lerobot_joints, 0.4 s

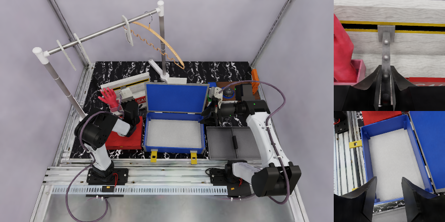R joints 3 66 63 -60 -64 -52, 211 -150 235, 16 90 -41, 96 -23 -14, 40. L joints -27 104 31 62 -47 -9, 405 240 89, 93 36 -12, 36 -93 3, 13. Camera -171 12 947, 50 0 -86, 0 -100 0
{"right_j1.pos": 2.8, "right_j2.pos": 66.1, "right_j3.pos": 62.5, "right_j4.pos": -59.7, "right_j5.pos": -63.9, "right_j6.pos": -51.9, "right_grip.pos": 47, "left_j1.pos": -26.9, "left_j2.pos": 103.7, "left_j3.pos": 30.7, "left_j4.pos": 62.1, "left_j5.pos": -47.4, "left_j6.pos": -9.3, "left_grip.pos": 16}

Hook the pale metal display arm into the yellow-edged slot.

{"right_j1.pos": 2.8, "right_j2.pos": 66.1, "right_j3.pos": 62.5, "right_j4.pos": -59.7, "right_j5.pos": -63.9, "right_j6.pos": -51.9, "right_grip.pos": 48, "left_j1.pos": -27.3, "left_j2.pos": 106.7, "left_j3.pos": 29.4, "left_j4.pos": 68.4, "left_j5.pos": -47.1, "left_j6.pos": -6.9, "left_grip.pos": 0}
